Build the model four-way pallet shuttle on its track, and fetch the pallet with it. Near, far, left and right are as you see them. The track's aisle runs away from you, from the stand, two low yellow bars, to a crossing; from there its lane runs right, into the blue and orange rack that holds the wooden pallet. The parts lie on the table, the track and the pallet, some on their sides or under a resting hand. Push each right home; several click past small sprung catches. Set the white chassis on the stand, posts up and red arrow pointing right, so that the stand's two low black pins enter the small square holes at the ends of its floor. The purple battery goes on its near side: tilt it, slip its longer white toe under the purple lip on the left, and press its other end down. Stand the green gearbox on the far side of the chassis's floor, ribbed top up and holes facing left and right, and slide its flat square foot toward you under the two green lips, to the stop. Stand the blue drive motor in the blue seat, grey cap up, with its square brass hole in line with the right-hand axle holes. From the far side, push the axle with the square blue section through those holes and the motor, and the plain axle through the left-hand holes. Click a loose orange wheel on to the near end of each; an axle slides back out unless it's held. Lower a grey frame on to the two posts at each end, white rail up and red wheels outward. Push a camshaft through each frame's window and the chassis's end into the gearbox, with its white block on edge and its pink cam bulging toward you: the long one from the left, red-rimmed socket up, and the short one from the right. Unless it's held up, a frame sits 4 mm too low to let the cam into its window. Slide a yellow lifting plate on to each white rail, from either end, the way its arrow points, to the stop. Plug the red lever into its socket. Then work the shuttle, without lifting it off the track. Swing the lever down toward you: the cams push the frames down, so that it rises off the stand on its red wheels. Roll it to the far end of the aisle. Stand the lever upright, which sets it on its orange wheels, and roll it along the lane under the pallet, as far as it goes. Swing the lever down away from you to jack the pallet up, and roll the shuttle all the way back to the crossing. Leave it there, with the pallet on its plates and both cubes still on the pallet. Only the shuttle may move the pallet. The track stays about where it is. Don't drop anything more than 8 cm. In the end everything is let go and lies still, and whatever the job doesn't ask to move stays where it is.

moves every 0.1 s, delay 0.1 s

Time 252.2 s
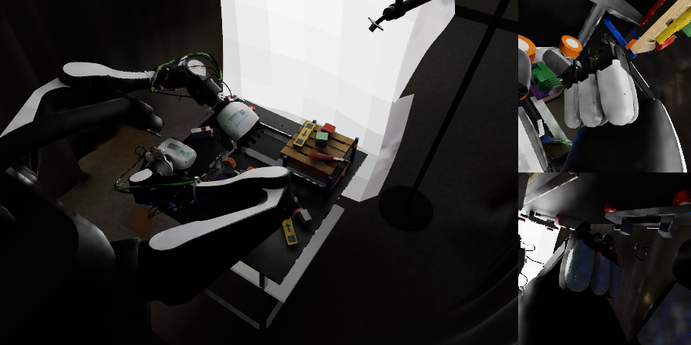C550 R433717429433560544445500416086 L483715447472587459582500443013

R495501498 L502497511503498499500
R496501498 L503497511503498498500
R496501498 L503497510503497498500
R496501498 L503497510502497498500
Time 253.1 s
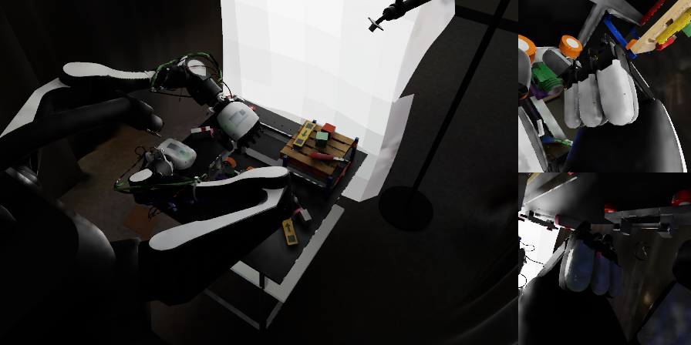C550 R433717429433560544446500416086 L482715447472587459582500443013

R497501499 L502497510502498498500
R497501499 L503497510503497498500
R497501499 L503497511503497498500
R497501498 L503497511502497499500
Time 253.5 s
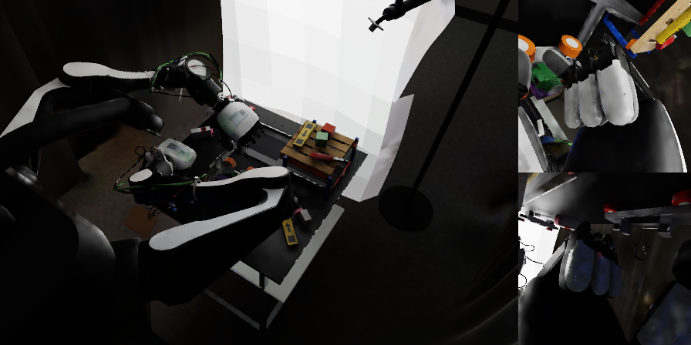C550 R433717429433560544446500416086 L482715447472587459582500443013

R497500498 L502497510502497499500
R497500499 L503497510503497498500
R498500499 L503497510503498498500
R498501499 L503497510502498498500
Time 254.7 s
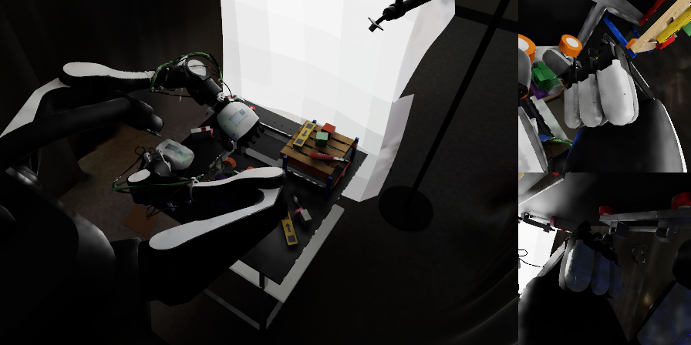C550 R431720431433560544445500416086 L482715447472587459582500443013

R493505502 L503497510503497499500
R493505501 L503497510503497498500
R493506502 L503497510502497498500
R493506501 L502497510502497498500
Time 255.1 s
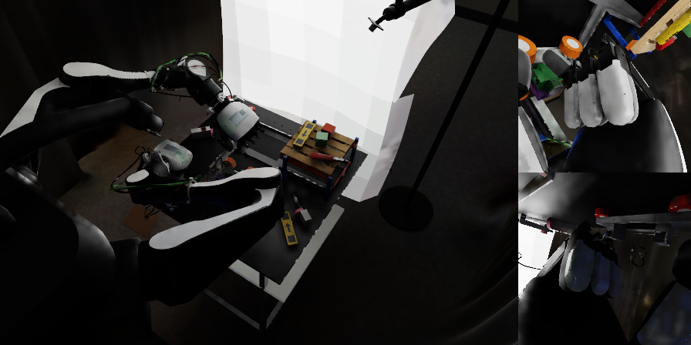C550 R429721433433559544445500416086 L482715447472587459582500443013

R494506500 L503497510502497498500
R495507500 L503497510503498498500
R496507500 L503497510503498499500
R497505499 L502497510502497499500
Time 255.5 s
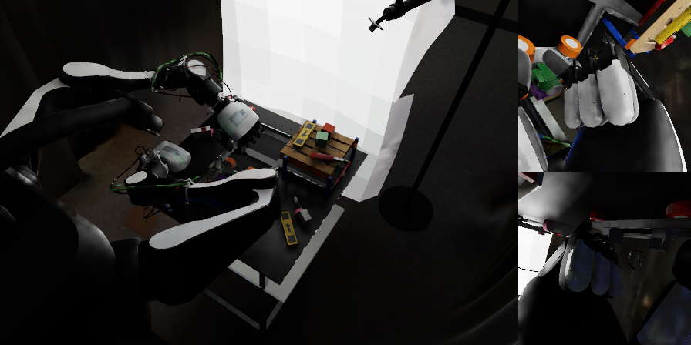C550 R428724433433559544445500416086 L482715447472587459582500443013

R497502499 L503497510502497498500
R497502499 L503497510502497498500
R498502499 L503497510503497498500
R498502498 L502497511503497498500
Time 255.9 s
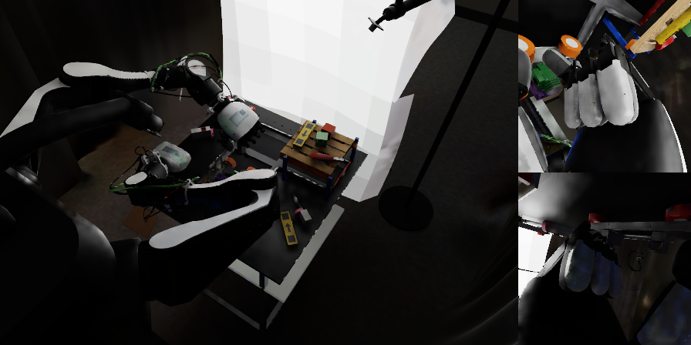C550 R428724433432559544446500416086 L482715447472587459582500443013

R498501498 L502497511502497499500
R498501499 L502497510502498499500
R498502499 L503497510503498498500
R498502498 L503497510503497498500
R498501498 L503497510503497498500
R498501498 L502497510502497498500
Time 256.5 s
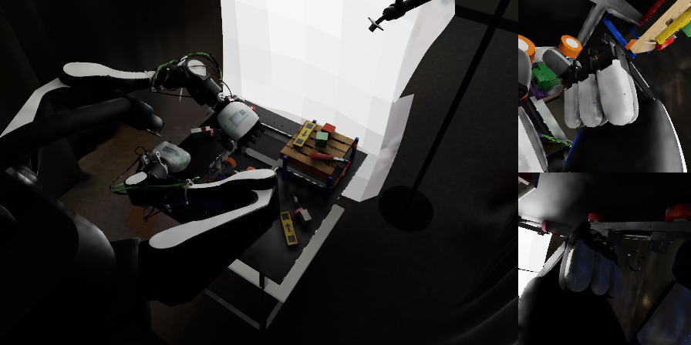C550 R428724433432559544446500416086 L483715447472587459582500443013

R498502498 L502497510502497499500
R499502499 L502497511503497499500
R499501499 L503497511503498498500
R498501498 L503497510502498498500
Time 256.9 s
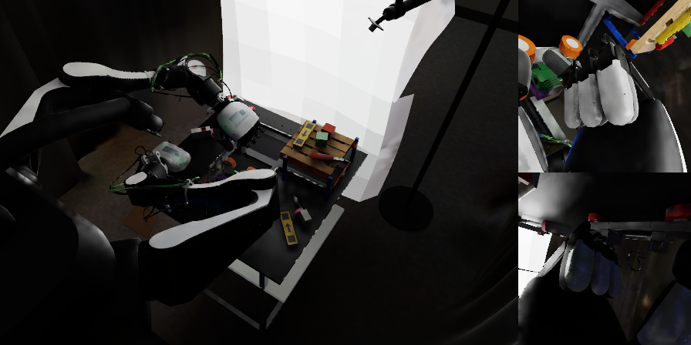C550 R428724433432559544446500416086 L482715447472587459582500443013

R498502498 L503497510502497498500
R499502499 L503497510503497498500
R498502498 L503497510503497499500
R498501498 L502497510502497499500
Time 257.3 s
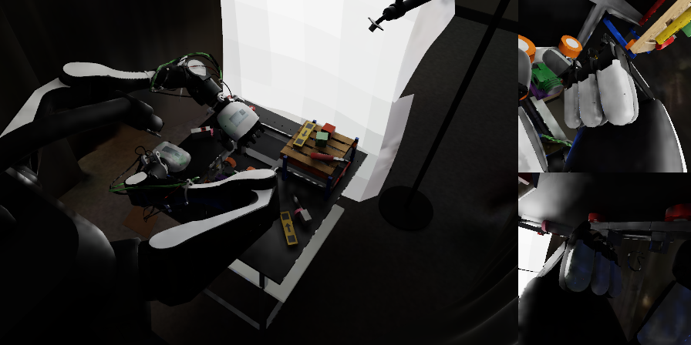C550 R428724433432559544446500416086 L482715447472587459582500443013

R498501499 L502497510502498498500
R498501498 L503497510502498498500
R498501498 L503497510503497498500
R498501499 L503497511503497498500
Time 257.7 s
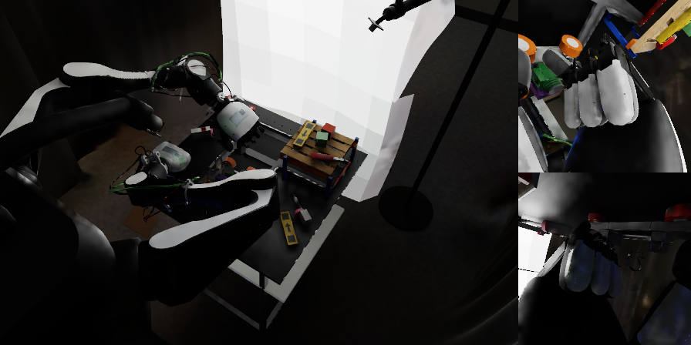C550 R428724433432559544446500416086 L482715447471587459582500443013

R499502499 L503497510503497498500
R499502498 L503497510502497499500
R498501498 L502497510502497499500
R498501498500499501460 L502497511503497498500
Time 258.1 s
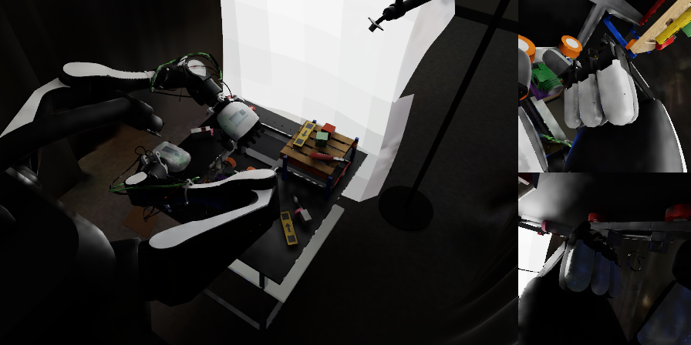C550 R428724433432559544446500416086 L482715447472587459582500443013

R499502499500500501460 L503497511503497498500
R499503498499500500460 L503496510502498498500
R500504497499500500460 L503497510502498498500
R500504498499500500460 L503497510503497498500
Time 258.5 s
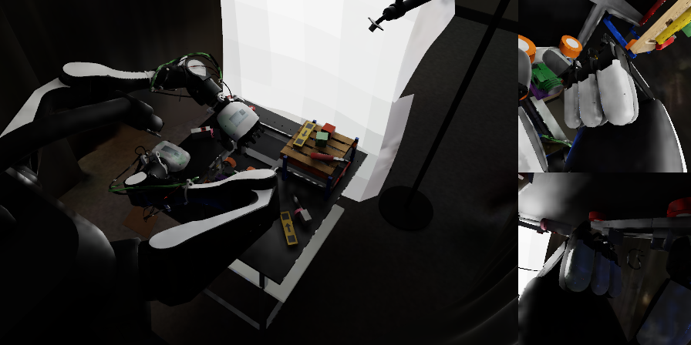C550 R427723434432558544446501416074 L482715447472587459582500443013

R499504498498500500460 L503497510503497499500
R500504497 L502497510502497499500
R500504497 L502497510502497498500
R500504497 L503497510503497498500
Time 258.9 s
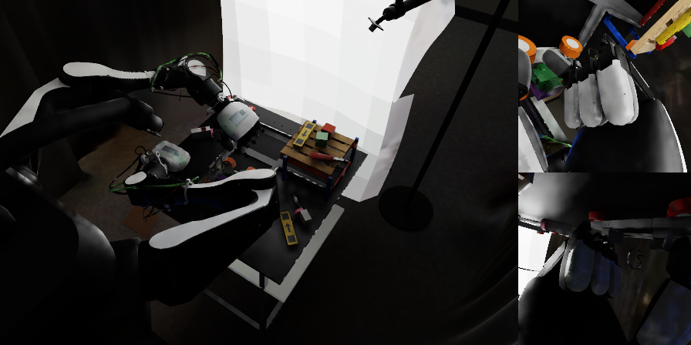C550 R427723434432558544446500416074 L482715447472587459582500443013

R500504497 L503497510503497498500
R500504497 L502497510502498498500
R500504497 L502497510502498499500
R500503498 L503497510502497499500
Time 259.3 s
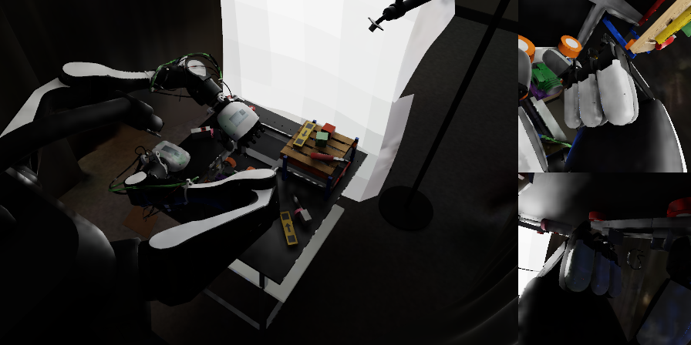C550 R427723434432558544446500416074 L482715447472587459582500443013

R500503498 L503497511503497498500
R500503498 L503497510503497498500
R500503498 L503497510502497498500
R500503498 L502497510502497499500
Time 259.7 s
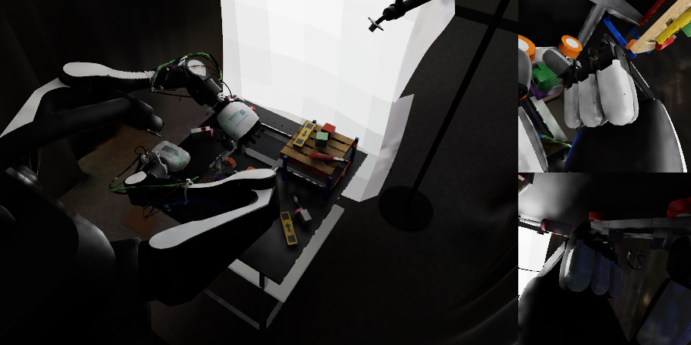C550 R427723434432558544446500416074 L482715447472587459582500443013

R500503498 L502497510503498499500
R500503498 L503497510503498498500
R500502498 L503497510503497498500
R500502498 L503497510502497498500
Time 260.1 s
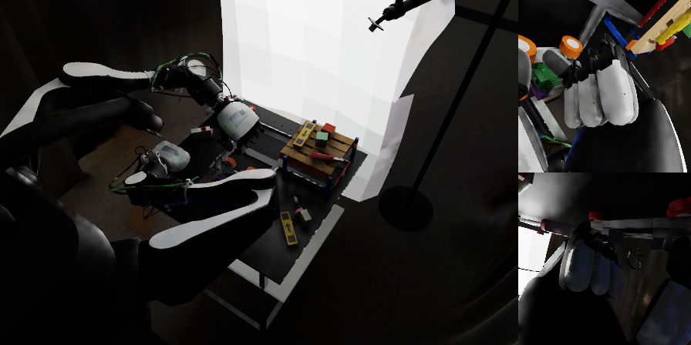C550 R427723434432558544446500416074 L482715447472587459582500443013

R500502498 L502497510502497498500
R500502498 L503497510502497498500
R500502499 L503497510503498499500
R500502499 L502497510503498499500
R500502499 L503497510503497498500
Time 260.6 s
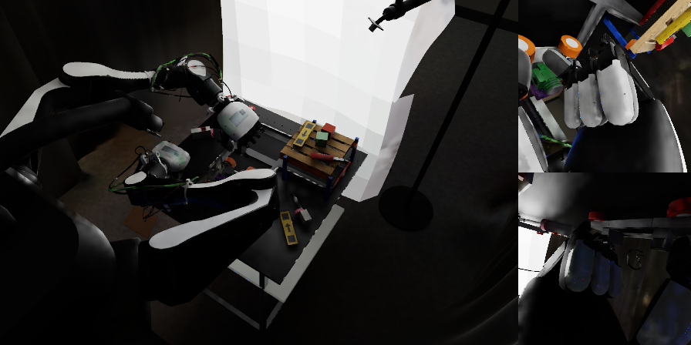C550 R427723434432558544446500416074 L482715447471587459582500443013

R500502499 L503497510502497498500
R500502499 L502497511502497498500
R500502499 L502497511502497498500
R501502499 L503497510502497498500
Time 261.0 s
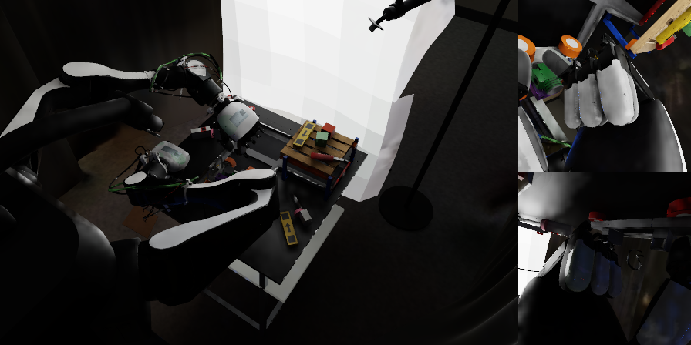C550 R427723433432558544446500416074 L483715447472587459582500443013

R500502499 L503497510503498499500
R500502499 L502497511503497499500
R501502499 L502497511503497498500
R501502499 L503497510502497498500
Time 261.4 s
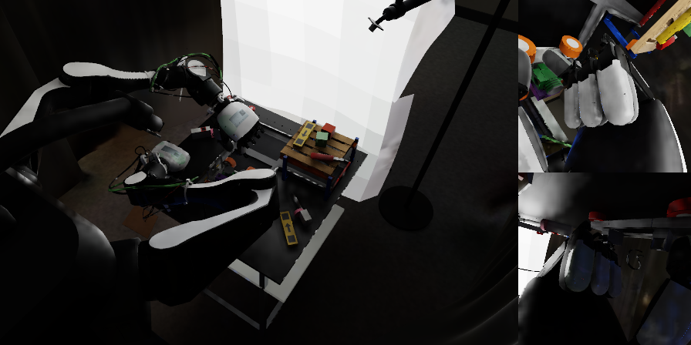C550 R427723433432558544446500416074 L482715447471587459582500443013

R500502499 L502497510502497499500
R500502499 L503497510502497498500
R501489499 L503497510503498498500
R501477499 L503496510503498498500
R500478501 L503497510502497498500
R500483507504500501490 L502497511502497499500
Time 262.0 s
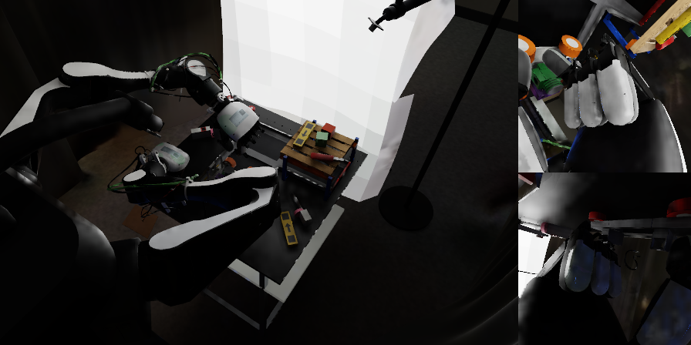C550 R427721430432561540446496416074 L482715447472587459582500443013

R500487509505500501490 L503497511503497499500
R500489508504500501490 L503497511503497498500
R500489507504500501490 L503497510502498498500
R499489507504500501490 L502497510502497498500
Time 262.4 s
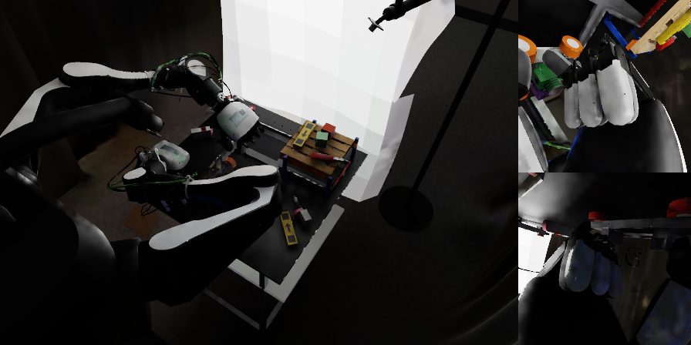C550 R428721431432561541446496416074 L482715447471587459582500443013

R499489507504500501490 L503497510503497498500
R499489507504500501490 L503497510503497498500
R499489507504500500490 L503497510502498499500
R499489507504500501490 L503497510502498499500
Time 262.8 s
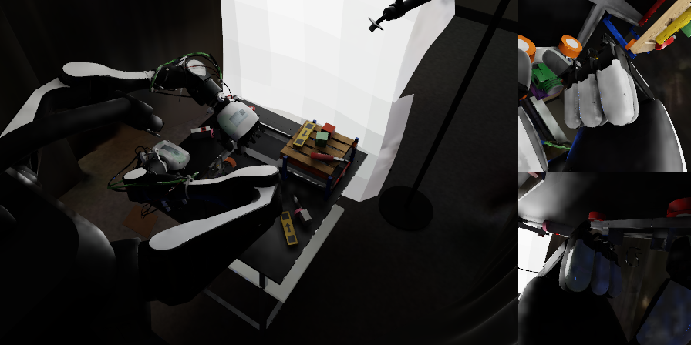C550 R428721431432561541446496416074 L482715447472587459582500443013

R498489507504500501490 L503497510503497498500
R498489507504500501490 L502497510503497498500
R499489507504500501490 L502497510503497498500
R499489507504500501490 L502497510502497498500
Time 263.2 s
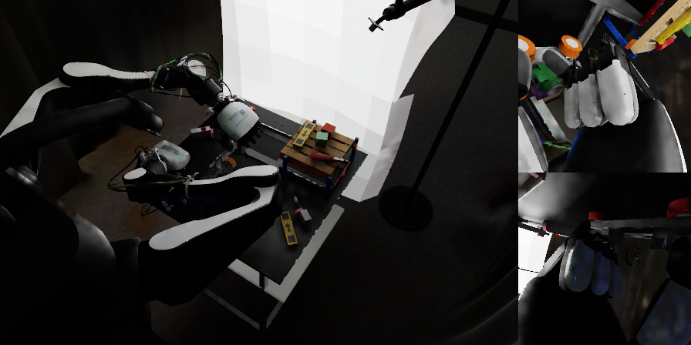C550 R428721431432561541446496416074 L482715447472587459582500443013

R499490507504500501490 L502497510502497499500
R499490508504500501490 L503497511503498499500
R498489508504500501490 L503497511503498498500
R499489507504500501490 L503497510502497498500
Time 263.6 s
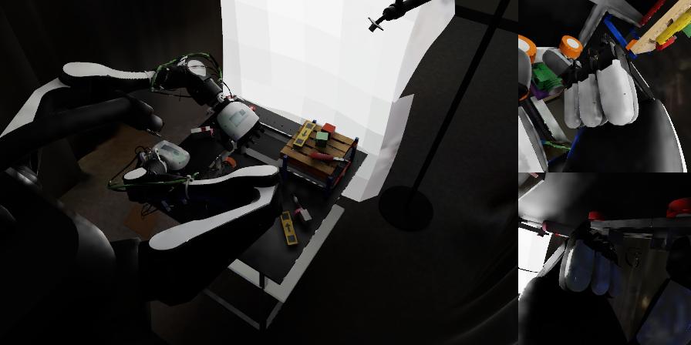C550 R428721431432561541446496416074 L482715447471587459582500443013

R499489507504500501490 L503497510502497498500
R499489508504501501490 L503497510503497498500
R499489508504500501490 L502497511503497498500
R498489507504500501490 L502497511502497499500
R498489507504500501490 L502496510502497499500
R499489508504500500490 L503497510503497498500
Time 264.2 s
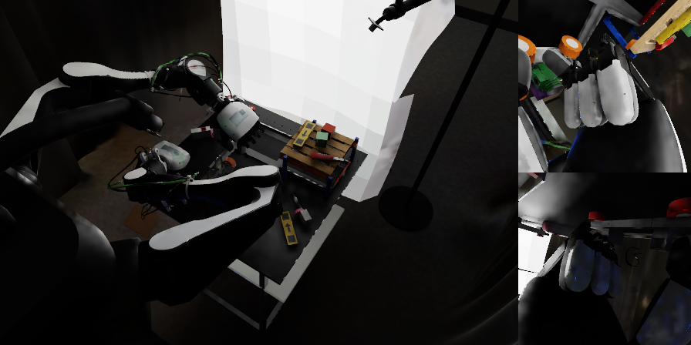C550 R428721431432561540446496416074 L482715447472587459582500443013

R499489508504500500490 L503497510503498498500
R505479504502497503490 L502497510502498498500
R511468501500494506490 L503497510502497498500
R521460500498493509490 L503497511503497499500
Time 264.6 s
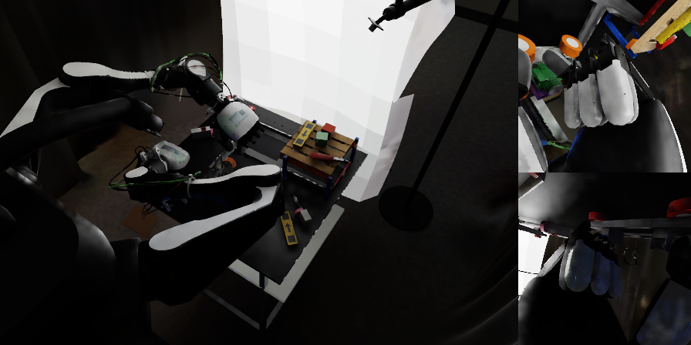C550 R427718429427560534451491413074 L482715447472587459582500443013

R530459500496495509490 L503497511503497499500
R528467502497497507490 L503497510503498498500
R529468502497499509490 L503497510502497498500
R528467497495498513490 L503497510502497498500
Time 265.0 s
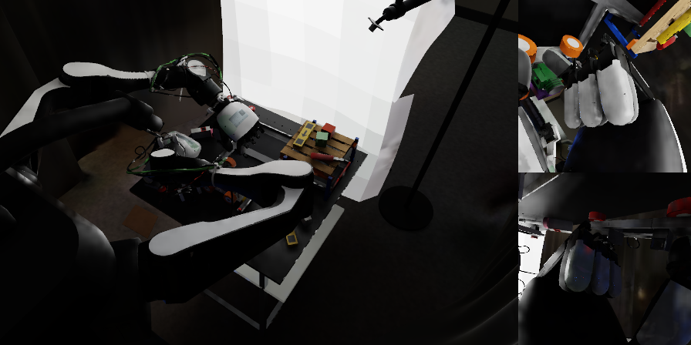C550 R435708426419554523460478411074 L482715447471587459582500443013

R523472500497499510490 L503497510502497498500
R527474502498502511490 L502497510503497499500
R527473498497502515490 L503497511503497499500
R529472495496503518490 L503497511503497498500
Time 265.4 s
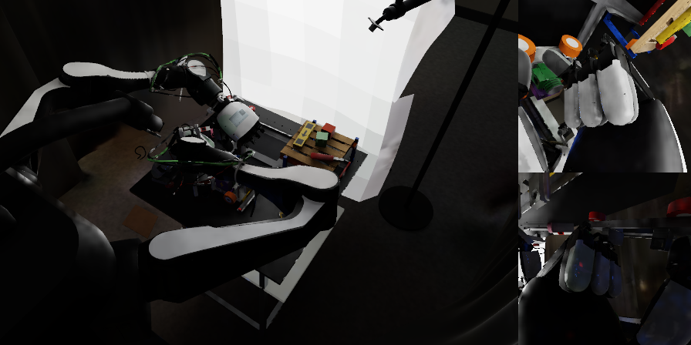C550 R442700422410541516468463413074 L482715447471587459582500443013

R533474497497505518490 L503497510502497498500
R532477497497506519490 L502497510502498498500
R531479497498506519490 L503497510502498498500
R530482497499507519490 L503497510502497498500
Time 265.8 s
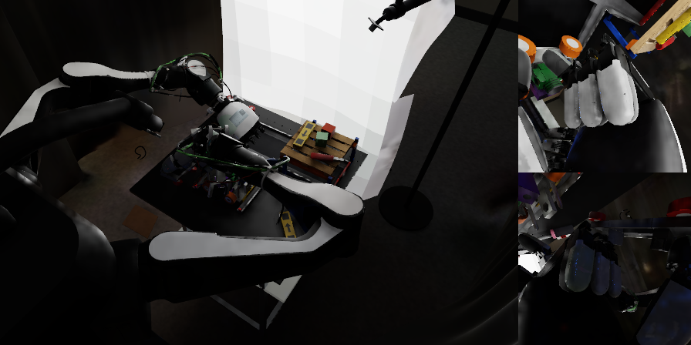C550 R451693418403518517476449417074 L482715447472587459582500443013

R530484496498509518490 L503497510503497498500
R529486495499509517490 L503497510503497499500
R528488495499509518490 L502497510503497499500
R529490494500510517490 L502497511502497498500
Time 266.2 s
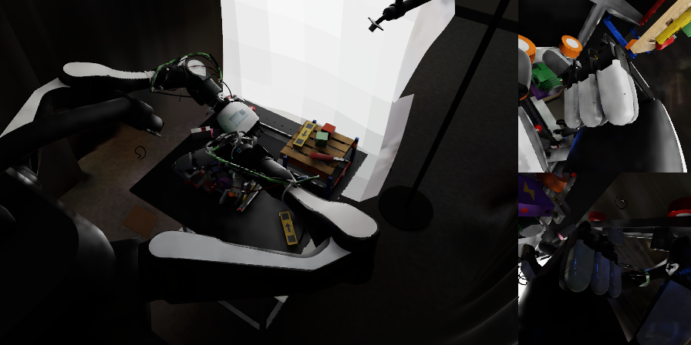C550 R460690415403495525483441421074 L482715447472587459582500443013

R529491494500512517490 L503497510502498498500
R528493492500512514490 L503497510502497498500
R527496491500512512490 L503497511503497499500
R522497493501511509490 L503497510503497499500
